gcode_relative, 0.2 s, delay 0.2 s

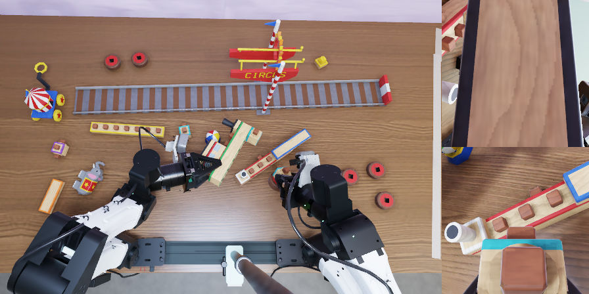R 184 -156 146, 56 37 -74, 20 -93 -31, 31. L 213 15 146, 26 -95 -19, 24 -13 96, 31. Camera 40 21 912, 28 -2 -96, 0 -100 2

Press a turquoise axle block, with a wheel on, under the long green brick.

T1 G91 G1 X-12.0 Y14.5 Z-10.1 A1.1 B-3.0 C6.9 S0.0
T2 G91 G1 X0.0 Y0.0 Z0.0 A0.0 B0.0 C0.0 S0.0
